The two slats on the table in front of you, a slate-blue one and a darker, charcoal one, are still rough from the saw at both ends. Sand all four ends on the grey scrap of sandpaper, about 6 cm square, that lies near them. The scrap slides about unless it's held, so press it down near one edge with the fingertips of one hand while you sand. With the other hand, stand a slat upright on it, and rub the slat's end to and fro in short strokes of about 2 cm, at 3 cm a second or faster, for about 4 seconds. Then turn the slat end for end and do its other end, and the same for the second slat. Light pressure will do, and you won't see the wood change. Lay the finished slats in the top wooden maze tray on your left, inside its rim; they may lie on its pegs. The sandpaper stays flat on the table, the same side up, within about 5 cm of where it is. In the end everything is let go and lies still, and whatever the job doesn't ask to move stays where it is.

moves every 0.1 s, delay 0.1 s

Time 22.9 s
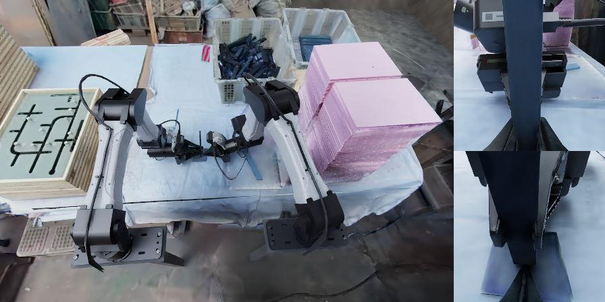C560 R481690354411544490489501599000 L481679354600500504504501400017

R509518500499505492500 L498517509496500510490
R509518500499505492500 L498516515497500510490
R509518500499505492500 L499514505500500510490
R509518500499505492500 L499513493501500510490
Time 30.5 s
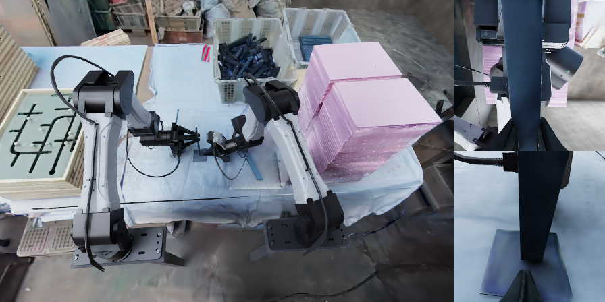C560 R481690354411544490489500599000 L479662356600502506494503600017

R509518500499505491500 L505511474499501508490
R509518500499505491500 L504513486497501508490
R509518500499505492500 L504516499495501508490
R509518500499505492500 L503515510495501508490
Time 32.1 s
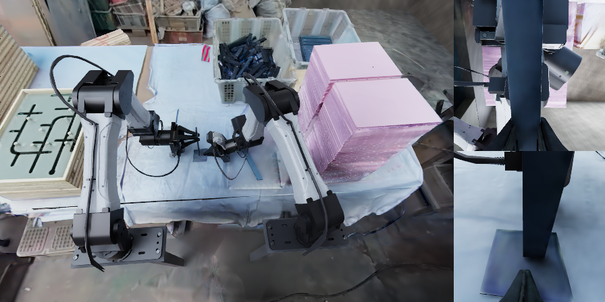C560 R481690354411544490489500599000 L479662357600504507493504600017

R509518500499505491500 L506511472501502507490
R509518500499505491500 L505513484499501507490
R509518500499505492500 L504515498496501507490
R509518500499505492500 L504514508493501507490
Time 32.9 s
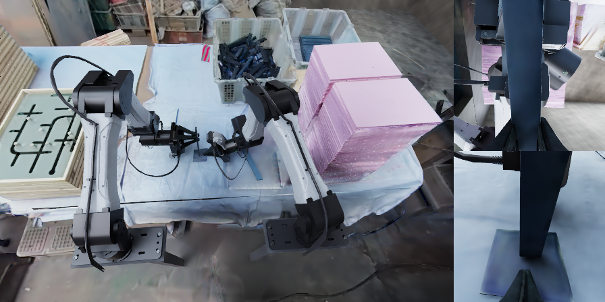C560 R481690354411544490489500599000 L478662357600503507493506600017

R509518500499505491500 L506511472503502508490
R509518500499505491500 L506513485499502508490
R509518500499505491500 L505515499496502508490
R509518500499505492500 L504514509496502508490
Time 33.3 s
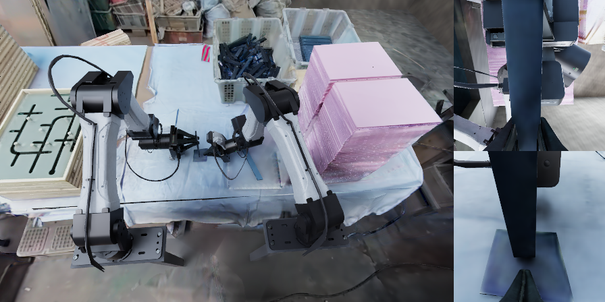C560 R481690354411544490489500599000 L479662353600502507493498600017

R509518500499505492500 L504513515498502507490
R509518500499505491500 L505511503501502507490
R509518500499505491500 L506509490503502508490
R509518500499505492500 L506510479502502508490
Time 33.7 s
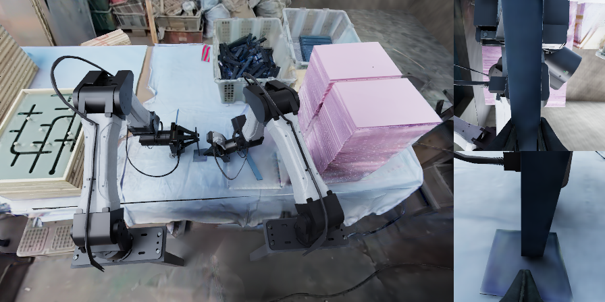C560 R481690354411544490489500599000 L478662357600503507493505600017

R509518500499505492500 L506510473500502508490
R509518500499505491500 L506512485498502508490
R509518500499505491500 L505515499497502508490
R509518500499505492500 L505514509497502508490
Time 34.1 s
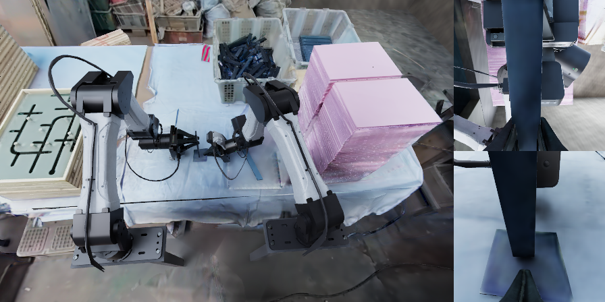C560 R481690354411544490489500599000 L479662353600503507493500600017

R509518500499505492500 L504513516498502508490
R509518500499505491500 L505510503500502507490
R509518500499505491500 L506508490502502508490
R509518500499505492500 L506510478502502507490
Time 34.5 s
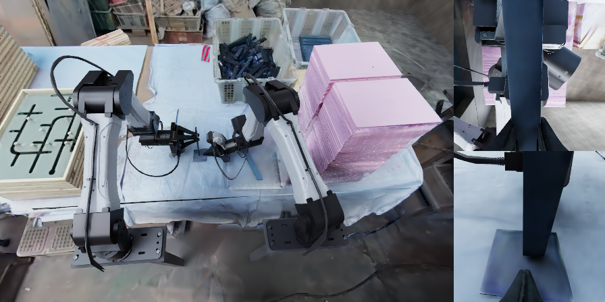C560 R481690354411544490489500599000 L478662357600503507493504600017

R509518500499505492500 L506510472500502508490
R509518500499505491500 L505493487498502508490
R509518500499505491500 L503476504497502507490
R509518500499505492500 L497464509499502507490
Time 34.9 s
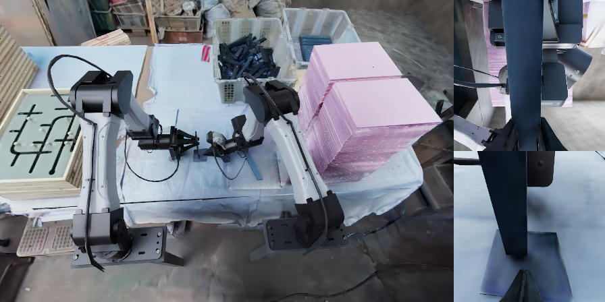C560 R481690354411544490489500599000 L479662352600505507493505600017

R509518500499505492500 L491455512508502505490
R509518500499505491500 L493465511516502505490
R509518500499505491500 L494481510522502504490
R509518500499505492500 L498490506516502504490
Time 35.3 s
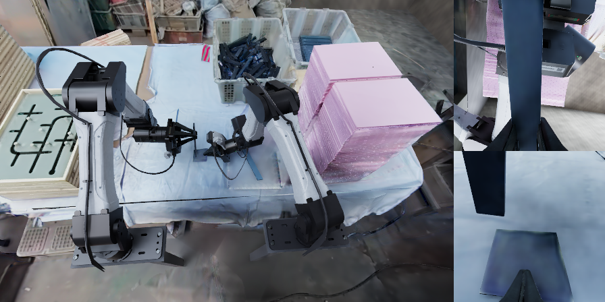C560 R481690354411544490489500599000 L477653353600507505494514599017

R509518500499505492500 L500492504512502504490
R509518500499505491500 L500494502508502503490
R509518500499505491500 L500494501505502503490
R509518500499505491500 L500494502505501503490
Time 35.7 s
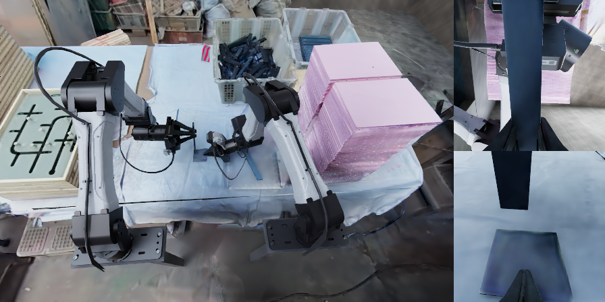C560 R481690354411544490489500599000 L477652354600508505495507600017

R509518500499505492500 L500494504505501502490
R509518500499505492500 L501494500
R509518500499505491500 L501499497497500500490
R509518500499505491500 L501502499
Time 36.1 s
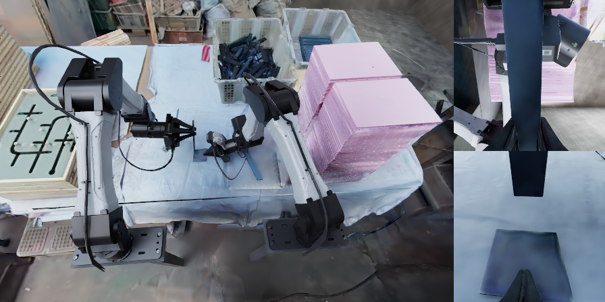C560 R481690354411544490489500599000 L476650355599510505495501600017

R509518500499505492500 L501501498
R509518500499505492500 L501500497
R509518500499505491500 L501500498
R509518500499505491500
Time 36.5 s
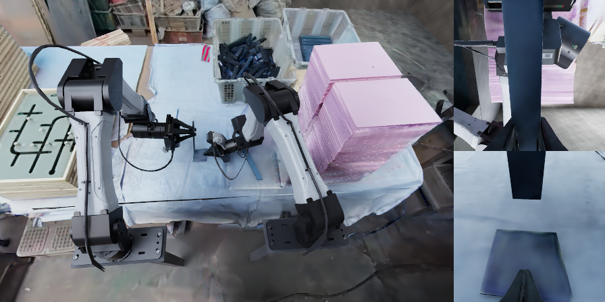C560 R481690354411544490489500599000 L476651354599510505495502600017

R509518500499505492500
R509518500499505492500
R509518500499505491500
R509518500499505491500
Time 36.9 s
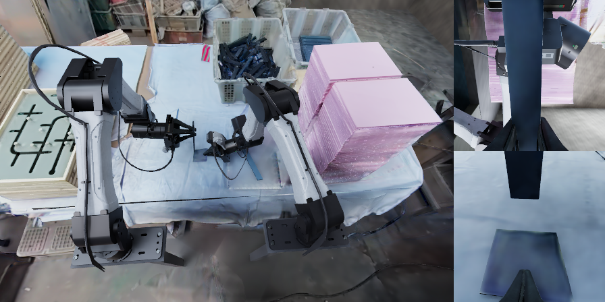C560 R481690354411544490489500599000 L476651354599510505495502600017

R509518500499505491500
R509518500499505491500 L493491500502500504490
R509518500499505492500 L486482499504500508490
R509518500499505492500 L477474498507499513490
R509518500499505491500 L469472498510499516490
R509518500499505491500 L469477496508499516490
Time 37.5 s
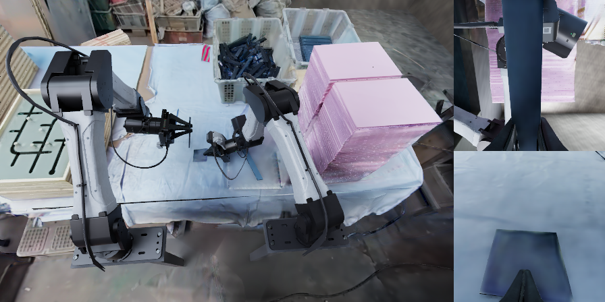C560 R481690354411544490489500599000 L473643354598517506494498600017

R511507500499506491500 L463479492509499520490
R513496500498507490500 L456479489509499523490
R517487499496510487500 L453481488507499523490
R519478500495513485500 L454485489507499523490
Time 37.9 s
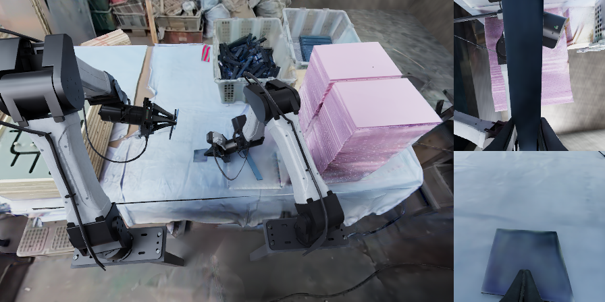C560 R483690353412547491491502600000 L460632353593534512492488599017

R516470505496514486500 L460493489505500521490
R516462510497516487500 L461495487503500520490
R519459510496517487500 L459495486502500520490
R521461506495517487500 L459494487502500520490
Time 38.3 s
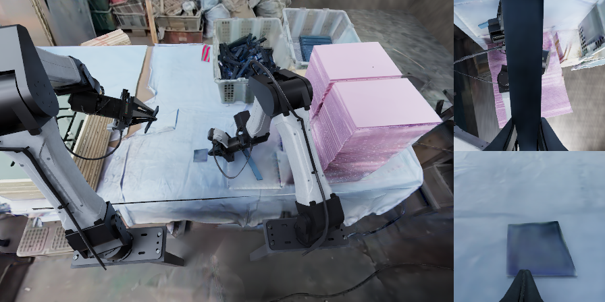C560 R487683352418558497502508600000 L447626350584551517492481598017

R523460505496518488500 L457494489503500520490
R525459504497518489500 L456494490502501521490
R527459503497519489500 L454493491502501521490
R529459504497519490500 L453493492502501521490
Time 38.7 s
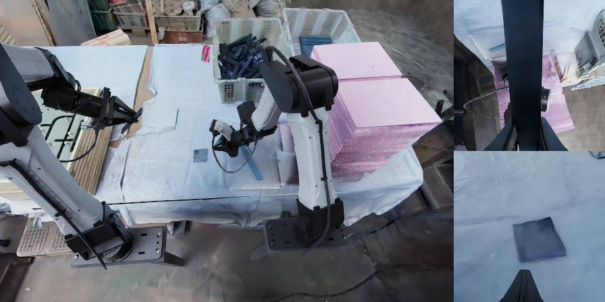C560 R492670351425566504516513598000 L435623345573565519492480598017

R531459504497519490500 L452493492502501521490
R532459503498519491500 L452493491501502521490
R525471504500515493500 L465496494500503516490
R525472503500515493500 L465497493499503517490
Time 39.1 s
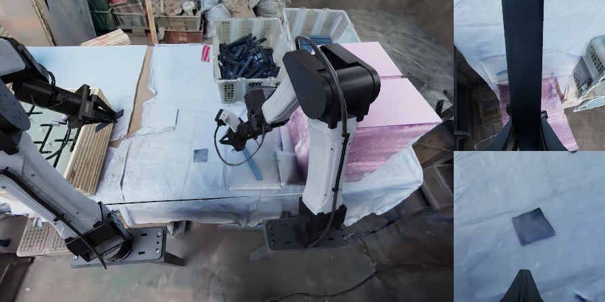C560 R499657351432572512531514594000 L423620342561577521494478597017

R529471498497516493500 L462497492498503518490
R533463498498518492500 L455495490498502520490
R525470503501515495500 L464495493499502516490
R525472502501515495500 L464496492498503516490
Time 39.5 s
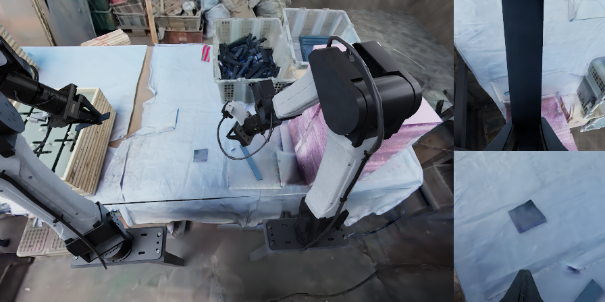C560 R505648350438576517543515589000 L413619340549585520498479598017

R529474496498516494500 L462497490497504517490
R534466495498517493500 L456497489496504519490
R526472501501514495500 L465498491496503515490
R526472502502514495500 L466498491496504516490
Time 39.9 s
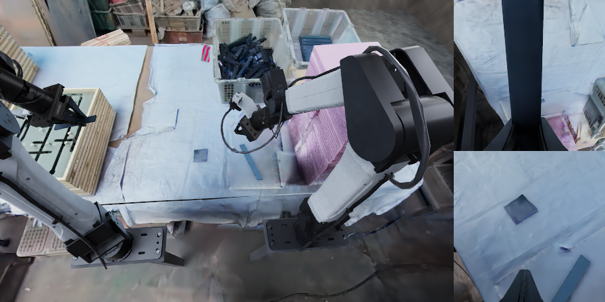C560 R511638348444580521553515583000 L404618337537591517501481598017

R528470500500516494500 L464499490495504517490
R532460502502518494500 L457499488494504519490
R524466509505514495500 L465498491495504515490
R525464511506514496500 L465499491494505516490
